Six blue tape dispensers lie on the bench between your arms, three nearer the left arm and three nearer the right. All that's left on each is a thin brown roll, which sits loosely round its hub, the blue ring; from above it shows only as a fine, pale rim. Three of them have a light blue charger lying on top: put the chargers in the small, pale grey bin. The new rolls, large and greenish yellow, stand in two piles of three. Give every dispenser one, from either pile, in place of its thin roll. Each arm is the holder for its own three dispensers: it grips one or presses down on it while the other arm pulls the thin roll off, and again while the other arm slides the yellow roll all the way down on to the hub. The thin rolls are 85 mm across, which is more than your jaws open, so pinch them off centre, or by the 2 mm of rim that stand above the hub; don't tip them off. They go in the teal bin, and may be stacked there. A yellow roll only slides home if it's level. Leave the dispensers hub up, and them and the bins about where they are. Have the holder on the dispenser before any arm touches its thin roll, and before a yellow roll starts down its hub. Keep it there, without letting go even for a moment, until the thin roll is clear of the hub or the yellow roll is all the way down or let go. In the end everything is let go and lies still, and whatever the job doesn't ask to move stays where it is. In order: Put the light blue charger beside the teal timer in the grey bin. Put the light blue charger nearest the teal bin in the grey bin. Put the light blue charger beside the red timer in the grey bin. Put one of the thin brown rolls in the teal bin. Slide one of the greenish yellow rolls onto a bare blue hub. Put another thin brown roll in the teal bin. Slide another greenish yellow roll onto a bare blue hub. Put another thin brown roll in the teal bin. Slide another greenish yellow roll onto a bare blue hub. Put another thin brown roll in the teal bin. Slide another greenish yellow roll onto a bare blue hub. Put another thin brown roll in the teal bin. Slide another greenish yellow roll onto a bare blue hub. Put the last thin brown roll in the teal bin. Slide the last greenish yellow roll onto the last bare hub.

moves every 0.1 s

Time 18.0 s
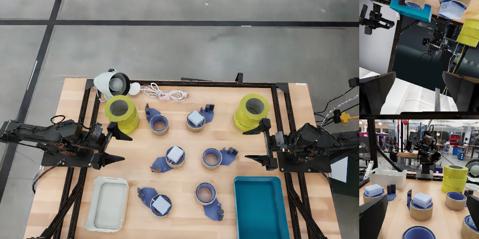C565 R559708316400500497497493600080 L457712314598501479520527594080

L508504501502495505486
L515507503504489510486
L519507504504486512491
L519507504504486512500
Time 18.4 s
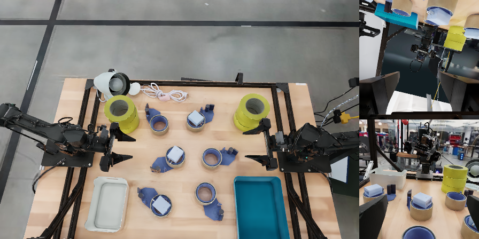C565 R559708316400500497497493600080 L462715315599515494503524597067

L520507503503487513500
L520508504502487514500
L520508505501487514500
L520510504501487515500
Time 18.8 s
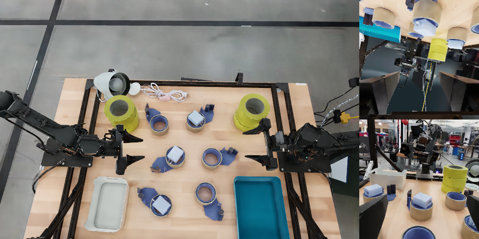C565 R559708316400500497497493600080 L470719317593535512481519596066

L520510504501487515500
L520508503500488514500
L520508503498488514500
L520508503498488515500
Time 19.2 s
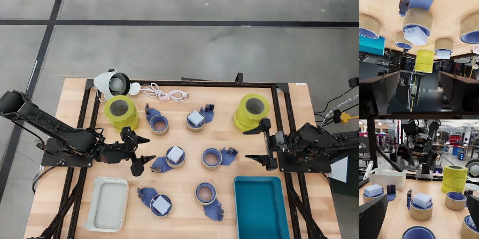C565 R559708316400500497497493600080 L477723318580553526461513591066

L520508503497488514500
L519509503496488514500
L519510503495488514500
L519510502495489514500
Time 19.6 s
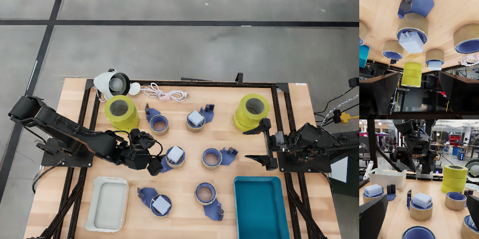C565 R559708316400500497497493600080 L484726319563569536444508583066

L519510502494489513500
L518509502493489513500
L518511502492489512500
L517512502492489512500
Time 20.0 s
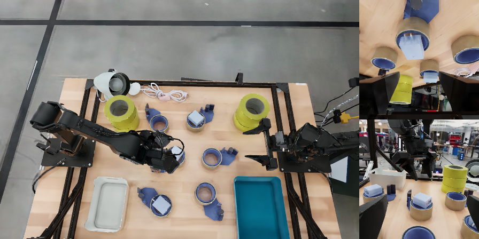C565 R559708316400500497497493600080 L491731320543582537431504572066

L511507501495493507500
L508507500495494506500
L509509500494494506500
L509509501494494507500
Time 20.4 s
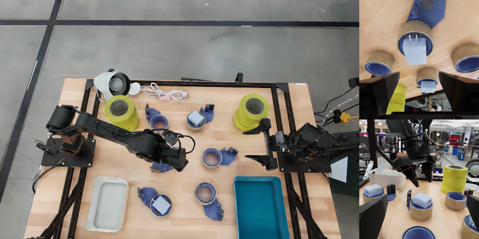C565 R559708316400500497497493600080 L495734320532588534424502565066

L506506500496497504500
L504504500497497503500
L502506499496497503500
L502506500496497503500
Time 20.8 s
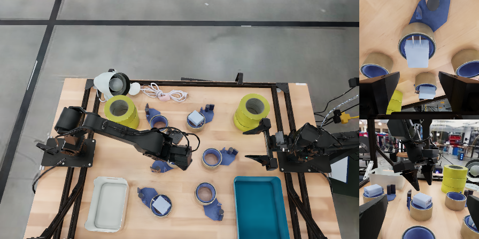C565 R559708316400500497497493600080 L496736320526591531421501562066

L502505500497497502500
L503505499497497502500
L503504500497497502500
L502504500497498502500
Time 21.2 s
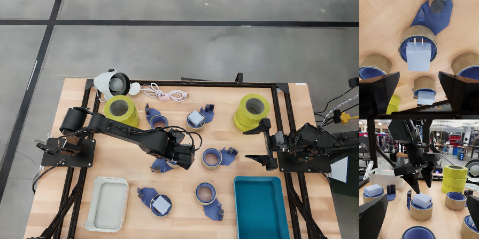C565 R559708316400500497497493600080 L497738320522593529419501558066

L502503500
L501502500
hold
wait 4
L501508499500499500500
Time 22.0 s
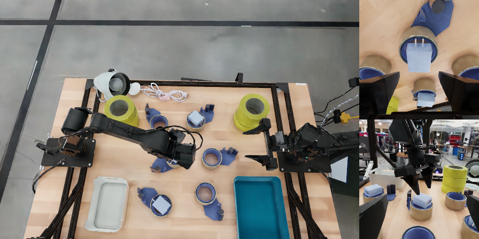C565 R559708316400500497497493600080 L497739320521594528418501558066

L500516499
L500520499
L500521500
L500513501
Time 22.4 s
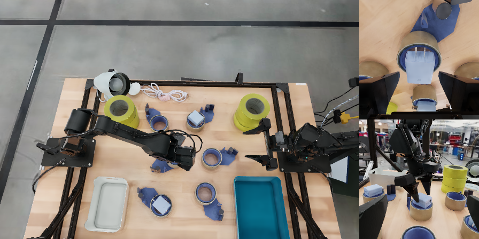C565 R559708316400500497497493600080 L497746320521594528418501557066

L500505500
hold
L500499500500500500460
L499500501500500501460
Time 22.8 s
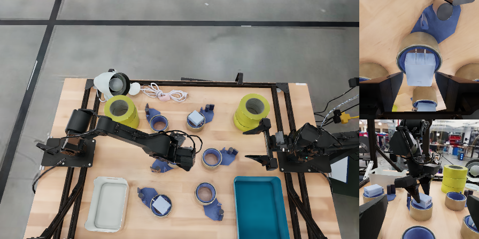C565 R559708316400500497497493600080 L497747320521594528418501557049

L500499500500500501460
L500499501500500500460
L500500501500500500460
L500501500500500500460
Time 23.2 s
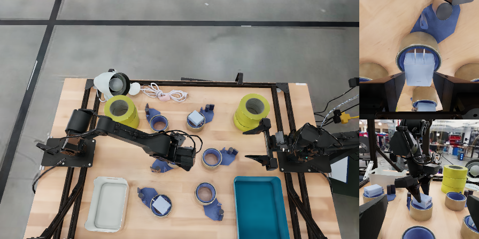C565 R559708316400500497497493600080 L497747320520594528418501557045

L500493500
L500484500
L500479500
L499479500
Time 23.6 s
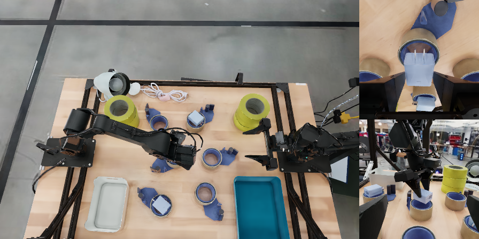C565 R559708316400500497497493600080 L497741320520594528418501557045

L499487499
L500496499
hold
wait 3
L498490501500503500490
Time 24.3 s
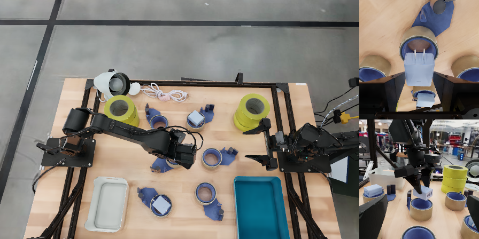C565 R559708316400500497497493600080 L497738320520594528418501557045

L496481501500507500490
L483469502500513501490
L472463503499517501490
L465471502499516501490
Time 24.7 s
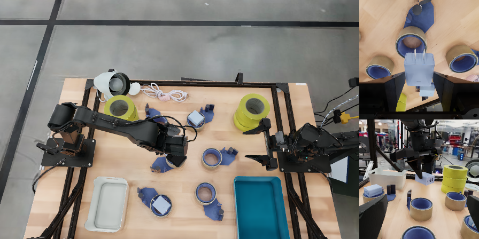C565 R559708316400500497497493600080 L490726321524594523430501571045

L466481498499515501490
L466486497500513501490
L466488494500513501490
L465491491500513501490
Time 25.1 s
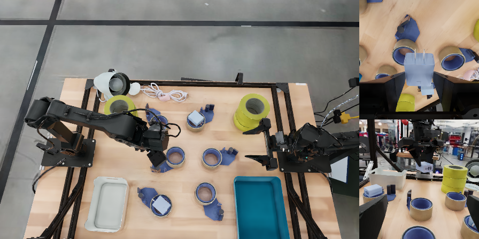C565 R559708316400500497497493600080 L476720320527595517444500583045

L464493489499514502490
L479496493499509501490
L480498491500508501490
L473498486500510501490
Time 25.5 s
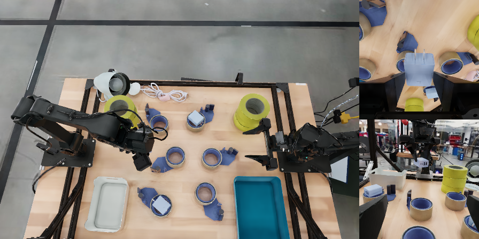C565 R559708316400500497497493600080 L466718316528595513456501590045

L466497482500513502490
L479498489500508501490
L482500487500508501490
L477502481500511501490
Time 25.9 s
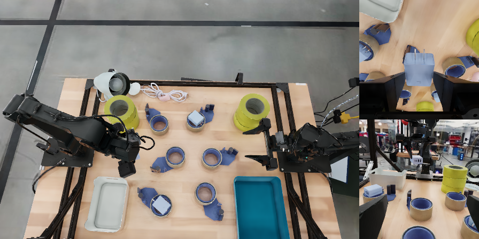C565 R559708316400500497497493600080 L456717310528596509469500595045

L471502476500513501490
L482501485499508501490
L485503483499508501490
L482507477500510501490
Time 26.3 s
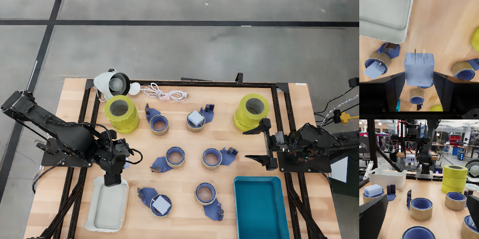C565 R559708316400500497497493600080 L448718302527596504483500599045

L477508471500513501490
L486505482500507501490
L489508481
L488513476
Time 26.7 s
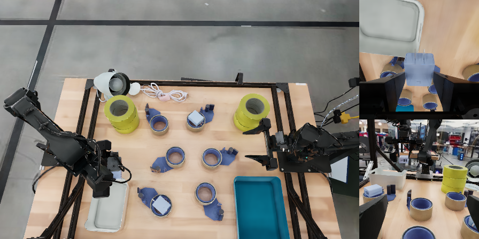C565 R559708316400500497497493600080 L442721293527596502492500600045

L485516470500501500490
L490511480
L494515483
L495523481
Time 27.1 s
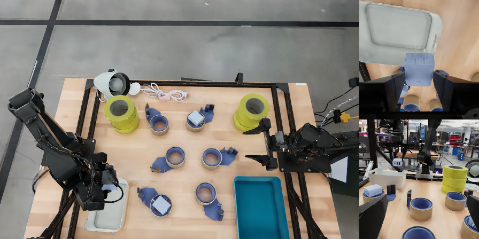C565 R559708316400500497497493600080 L438727285527596502493500600045

L494529476
L496519485
L498522492
L500530494
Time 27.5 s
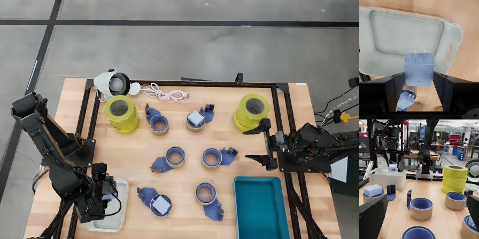C565 R559708316400500497497493600080 L437737279527596502493500600045

L500533494
L500529497
L500525499
L500522501
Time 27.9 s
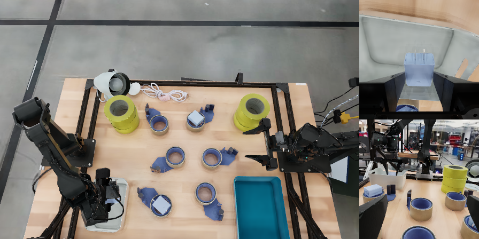C565 R559708316400500497497493600080 L437748278527596502493500600045

L500518500
L500510500
L500508500
L500508500
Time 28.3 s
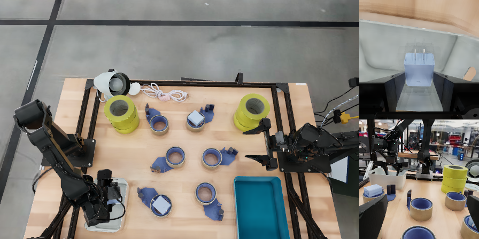C565 R559708316400500497497493600080 L437752278527596502493500600045

L500509501
L500508501
L499507501
L500506500
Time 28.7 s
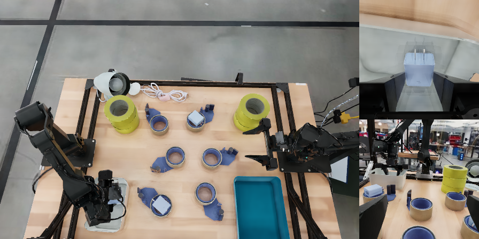C565 R559708316400500497497493600080 L437755278527596502493500600045

L499506501
L500505500
L500505501
L500503500
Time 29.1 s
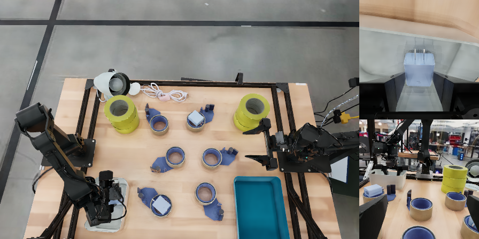C565 R559708316400500497497493600080 L437757278527596502493500600045

L499501501
hold
hold
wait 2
L500501500499500501514
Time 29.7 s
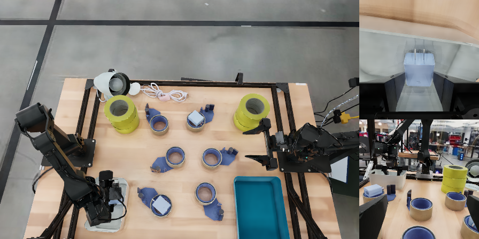C565 R559708316400500497497493600080 L437757278527596502493500600045

L500500500500500501511
L500500500500500500509
hold
hold
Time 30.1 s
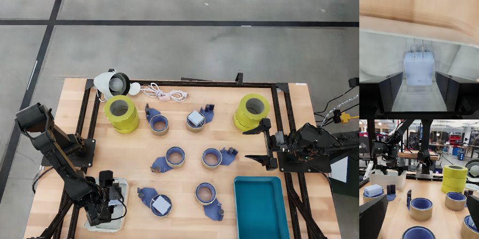C565 R559708316400500497497493600080 L437757278527596502493500600054

hold
L501488500
L500477499
L500463500500501500500
